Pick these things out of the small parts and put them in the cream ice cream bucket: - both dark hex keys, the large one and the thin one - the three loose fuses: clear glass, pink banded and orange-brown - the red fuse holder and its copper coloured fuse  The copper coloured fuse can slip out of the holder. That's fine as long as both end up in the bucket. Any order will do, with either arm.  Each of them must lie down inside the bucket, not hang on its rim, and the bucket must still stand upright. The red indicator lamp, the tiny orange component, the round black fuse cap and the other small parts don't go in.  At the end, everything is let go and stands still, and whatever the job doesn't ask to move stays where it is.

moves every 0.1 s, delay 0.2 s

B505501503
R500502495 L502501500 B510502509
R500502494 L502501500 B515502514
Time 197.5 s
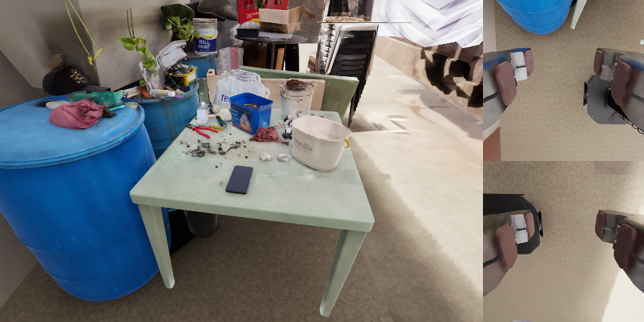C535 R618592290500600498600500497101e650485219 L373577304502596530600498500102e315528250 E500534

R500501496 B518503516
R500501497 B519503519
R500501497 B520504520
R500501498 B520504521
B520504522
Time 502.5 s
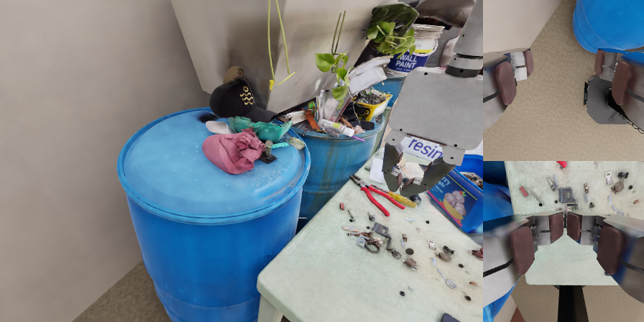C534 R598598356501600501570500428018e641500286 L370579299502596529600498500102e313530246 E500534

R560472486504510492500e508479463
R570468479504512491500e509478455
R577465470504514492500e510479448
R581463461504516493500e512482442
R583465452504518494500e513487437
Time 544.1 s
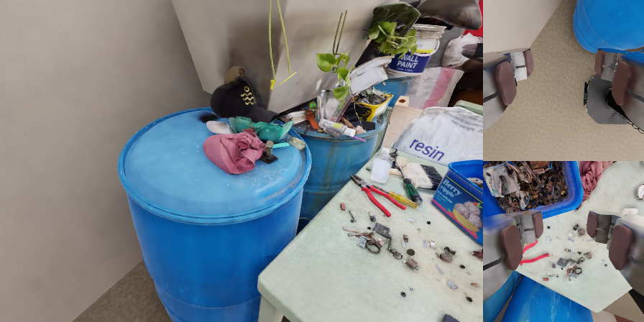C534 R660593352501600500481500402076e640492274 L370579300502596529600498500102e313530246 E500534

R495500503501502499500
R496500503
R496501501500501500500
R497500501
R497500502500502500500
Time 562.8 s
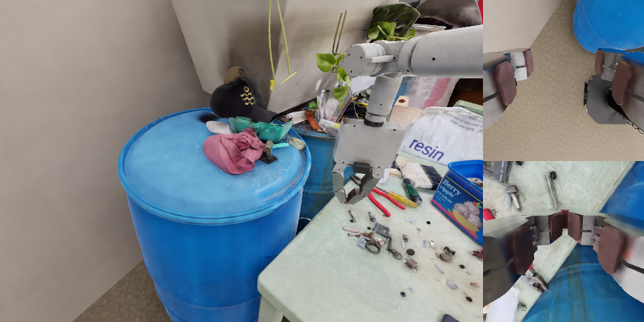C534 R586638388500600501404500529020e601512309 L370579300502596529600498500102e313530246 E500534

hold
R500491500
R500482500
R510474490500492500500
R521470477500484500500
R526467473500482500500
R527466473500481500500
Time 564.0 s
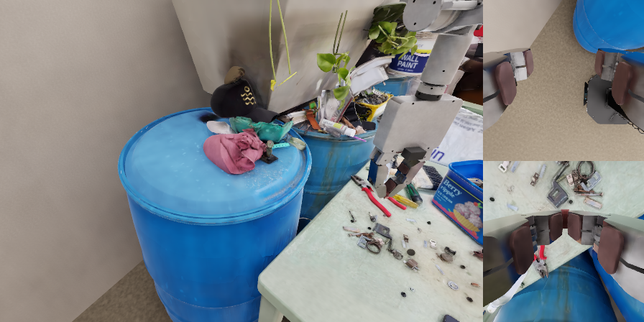C534 R602613369500600500401500489020e618495291 L370579300502596529600498500102e313530246 E500534

R526468472
R515481485
R505494497
hold
hold
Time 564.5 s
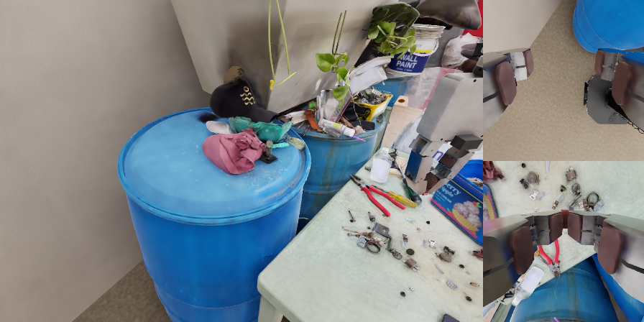C534 R612600357499600500401499489020e627488277 L370579300502596529600498500102e313530246 E500534

hold
R506497499501499499500e501498496
R523491494501499497500e503494486
R546482485502500495500e506489475
R566473476503501493500e511486462
R581468464502501492500e514486452
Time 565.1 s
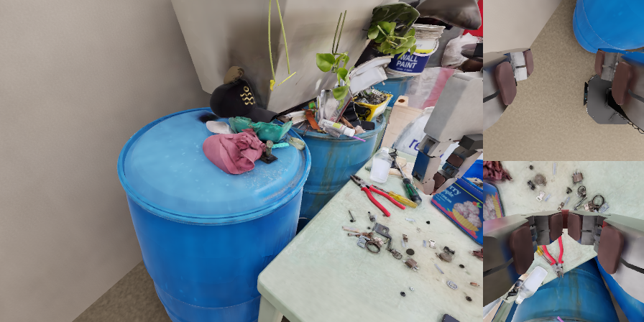C534 R619598356502600502401503487020e628486273 L370579299502596529600498500102e313530246 E500534

R588468451502502493500e516488445
R590471438501503495500e518491437
R586477426500503497500e520497434
R576487419500503500500e521503433
R563499416499502503500e521509434
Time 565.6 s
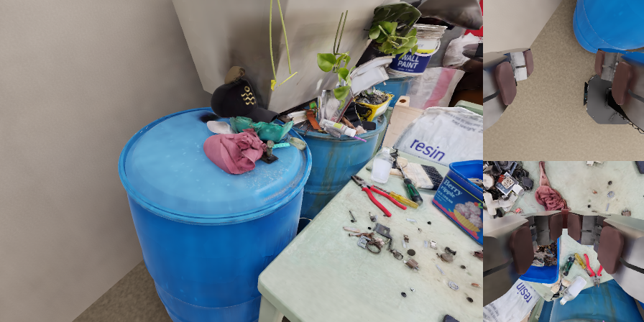C534 R663583331515599504402515489020e636481247 L370579300502596529600498500102e313530246 E500534

R550510418499501505500e520514440
R536518425499500507500e519518446
R524522435499500508500e517520454
R514523449500500507500e514519463
R506520464500499506500e510516472
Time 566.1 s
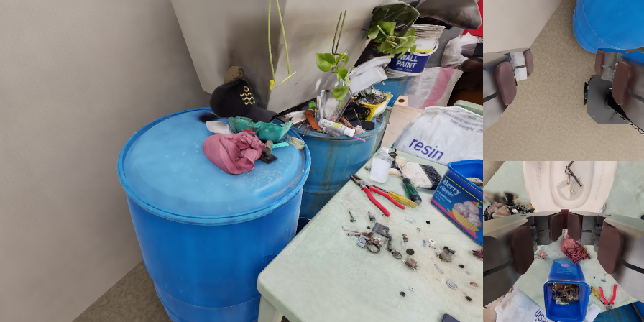C534 R691586289508600501401508490020e645486217 L370579300502596529600498500102e313530246 E500534

R502512480500499504500e507510484
R501505493e502504494
R500501498
hold
hold
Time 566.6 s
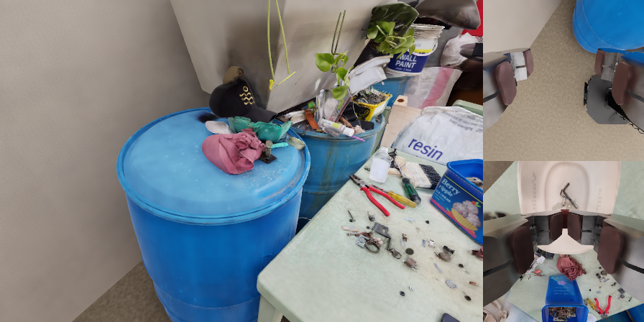C534 R693593275501600500401501489020e650492207 L370579300502596529600498500102e313530246 E500534

hold
R502506502e500500500
R505520505e501500503
R507538507500500499500e503501506
R507554506499500498500e504501508
R504564503e505501511
R499568499e505501513
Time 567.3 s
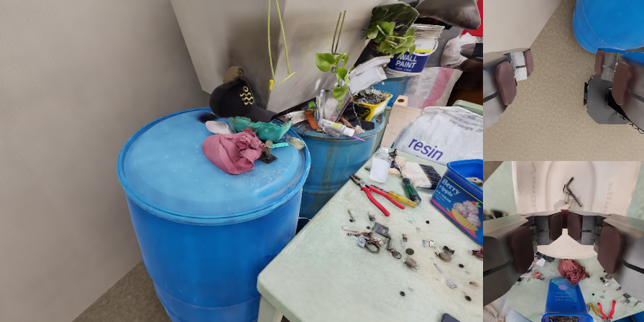C534 R695604278502600501401502488020e650492209 L370579300502596529600498500102e313530246 E500534

R495566494499500501500e506501513
R492558491499500502500e505502511
R491545491e504502508
R493527493500500501500e502501504
R496511496e500500501
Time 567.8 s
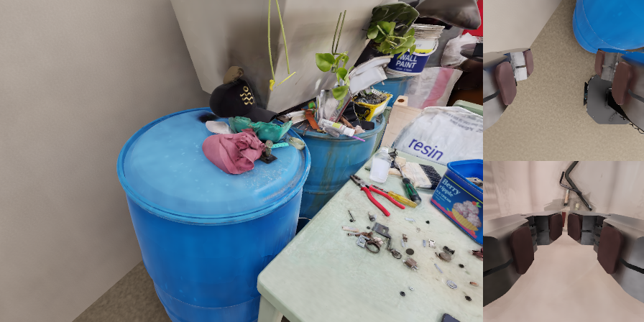C534 R695634278501600501401501488019e653493214 L370579300502596529600498500102e313530246 E500534

R500502499
hold
hold
hold
R499500500500500500511
R500499500500500500511
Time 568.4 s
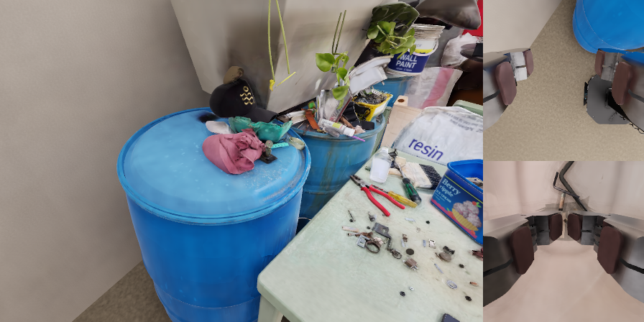C534 R693641276500600500401500488019e654493215 L370579300502596529600498500102e313530246 E500534

R500496500500500500524
R500494500500500500520
R500481500500501500510
R500469500
R502457501
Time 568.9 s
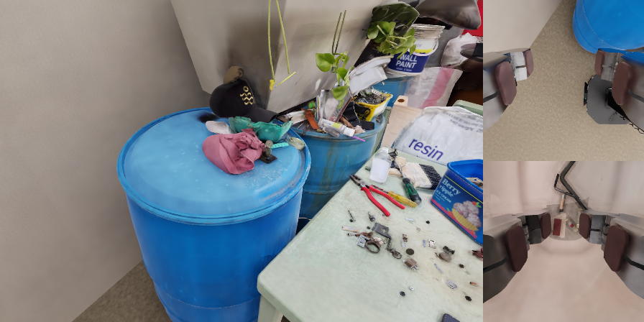C534 R693639276500600500401500488052e653493215 L370579300502596529600498500102e313530246 E500534

R501451501
R501448502501500500512
R501448502501500500513
R501448502501500499515
R502448502500500499510
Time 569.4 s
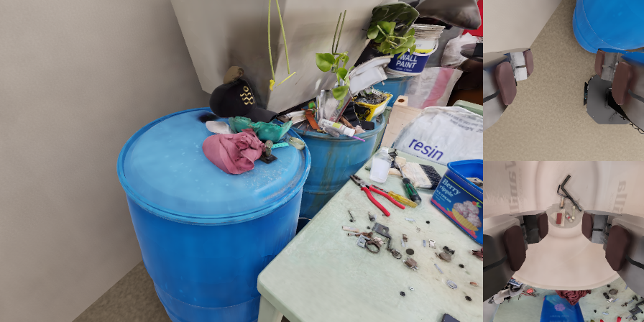C534 R693615275500600500401500489063e647489212 L370579300502596529600498500102e313530246 E500534

R500455511e500497508
R499462520e504498515
R499481514
R500496504
hold
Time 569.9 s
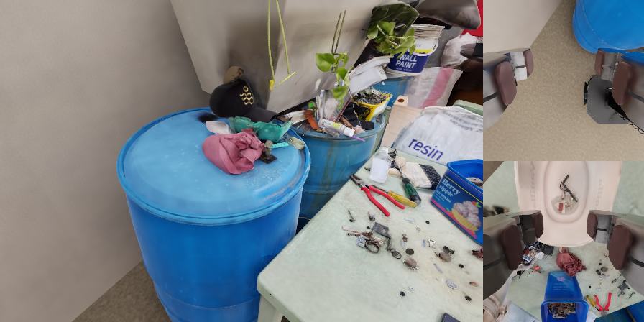C534 R693592281501600501401501488075e644487214 L370579300502596529600498500102e313530246 E500534

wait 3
B501495504
B502490509
B503486513
B503482514
B503481516
B503480517
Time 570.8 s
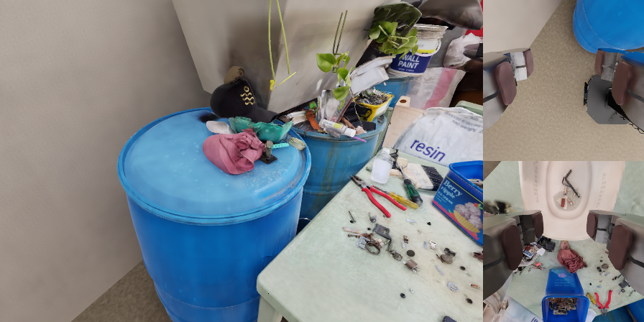C534 R693591282501600501401501488075e645487216 L370579299502596529600498500102e313530246 E500534

B503480518
B503480518
B503480518
B503481519
B503481519
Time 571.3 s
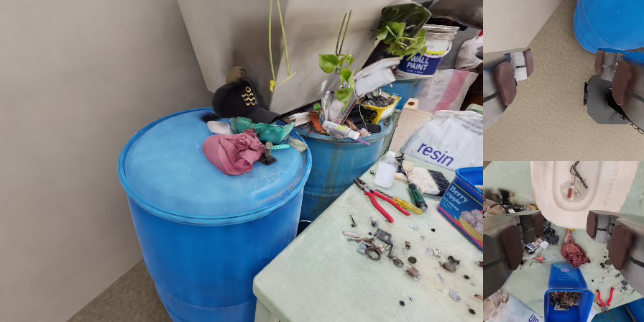C534 R695589285501600501401501488075e647484218 L372576300501596529600498501102e315527247 E500534

B503481518
B503481518
B503480518
B503480518
B502480518
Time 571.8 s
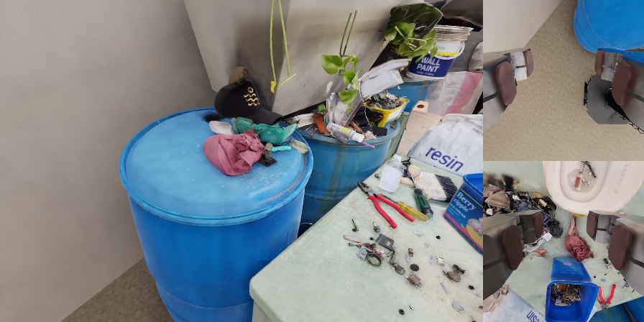C535 R698588283501600501401501487075e650483216 L375575298501596529600498501102e319526244 E500534

B502480518
B502480519
B503480518
B503481518
B503481519
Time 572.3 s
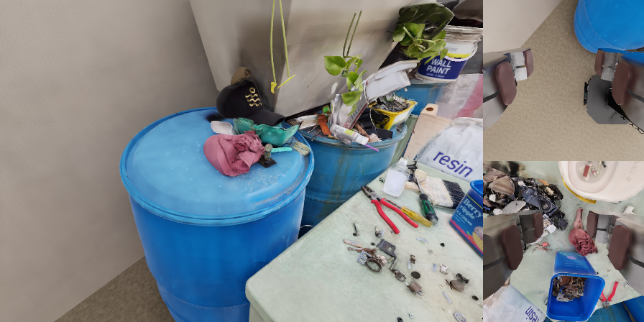C535 R696591289501600501401501488075e648487222 L373579304501596529600498501102e316530250 E500534

B503481519
B503480518
B502485514
B501490509
B501494506
